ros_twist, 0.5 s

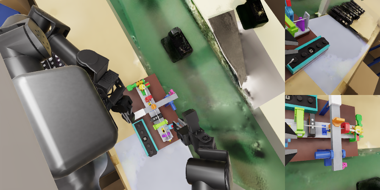R 337 -135 196, -5 52 -85, 100 -3 -8, 20. L 158 -18 210, 3 -72 -69, -70 48 -53, 8. Camera 192 -67 973, 8 16 -98, 88 -48 0

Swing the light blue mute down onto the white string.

right_twist: {linear: {x: -0.054, y: -0.002, z: 0.004}, angular: {x: 0.31, y: -0.61, z: 0.03}}
right_gripper: {position: 0.017}
left_twist: {linear: {x: 0.000, y: 0.000, z: 0.000}, angular: {x: 0.00, y: 0.00, z: 0.00}}
left_gripper: {position: 0.007}
